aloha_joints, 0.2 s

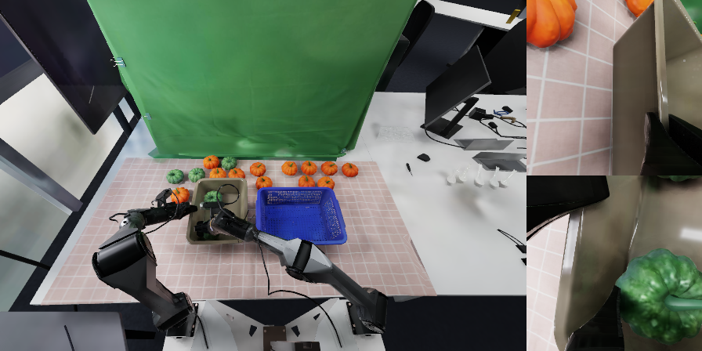R joints 64 145 -141 -6 62 54, 283 241 63, 27 37 -89, 24 -92 -31, 76. L joints 32 101 -52 -67 58 62, 361 325 89, 53 -58 -62, 3 -72 69, 11. Camera -68 57 852, 62 -3 -78, -1 -100 3
[0.565, 1.761, -0.900, -1.171, 1.018, 1.082, 0.11, 1.110, 2.537, -2.457, -0.107, 1.079, 0.947, 0.76]

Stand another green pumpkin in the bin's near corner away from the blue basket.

[0.565, 1.761, -0.900, -1.171, 1.018, 1.082, 0.05, 1.116, 2.572, -2.452, -0.116, 1.036, 0.968, 0.71]
